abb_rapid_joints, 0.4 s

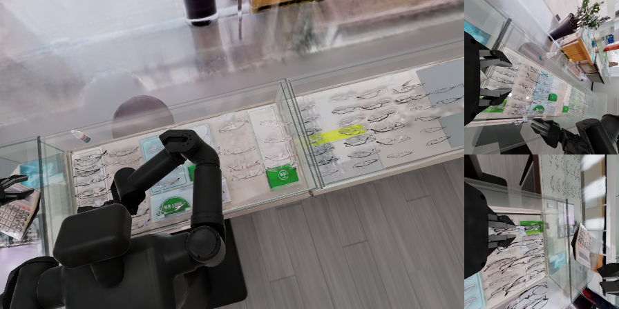R joints 103 -168 -74 -121 -95 37 -36, 201 176 40, 8 61 -79, 99 -10 2, 16. L joints 24 62 32 -109 22 23 -81, 366 402 147, 24 -67 -70, -94 -34 0, 49. Camera 42 -313 1155, 24 -5 -97, -25 -97 -1
T_ROB_R: MoveAbsJ [102.6,-168.0,-74.4,-120.7,-95.5,36.9,-36.1], vmax, fine, tool0;
T_ROB_R: g_MoveTo 15.9;
T_ROB_L: MoveAbsJ [24.1,62.1,31.9,-108.9,21.7,23.4,-80.9], vmax, fine, tool0;
T_ROB_L: g_MoveTo 49.1;

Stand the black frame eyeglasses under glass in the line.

T_ROB_R: MoveAbsJ [100.4,-164.8,-76.1,-125.4,-98.6,38.0,-37.5], vmax, fine, tool0;
T_ROB_R: g_MoveTo 16.9;
T_ROB_L: g_MoveTo 49.9;
